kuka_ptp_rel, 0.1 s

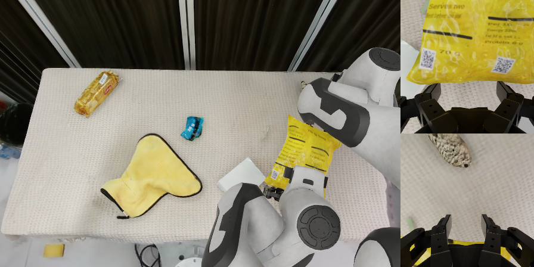R joints 1 26 -11 -114 6 138 -34, 598 -347 96, -3 0 -100, -41 -91 1, 45. L joints -86 27 31 -126 -14 167 -81, 383 -247 97, 31 -16 -94, -22 -97 10, 82. Camera 252 -5 849, 37 2 -93, 8 -100 0

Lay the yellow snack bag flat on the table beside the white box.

R: PTP_REL {A1 -0.65, A2 0.16, A3 0.00, A4 -1.36, A5 0.03, A6 1.67, A7 -1.03}
R: GRIP(44.8)
L: PTP_REL {A1 -0.43, A2 1.35, A3 -0.55, A4 0.77, A5 -0.31, A6 0.28, A7 -1.03}
L: GRIP(82.2)
